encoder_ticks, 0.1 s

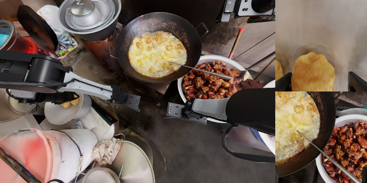R joints -7 79 97 -78 -7 -12, 304 -209 542, 50 6 -87, 11 -99 0, 98. L joints 106 114 74 -48 11 78, -70 546 252, 18 8 -98, 48 -88 2, 66. Camera -84 4 798, 26 19 -95, 24 -96 -12
1966,2946,3147,1159,1970,1914,98,3259,3345,2889,1497,2178,2933,66

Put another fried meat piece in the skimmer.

1966,2946,3147,1159,1970,1914,98,3258,3290,2942,1389,2178,2931,66
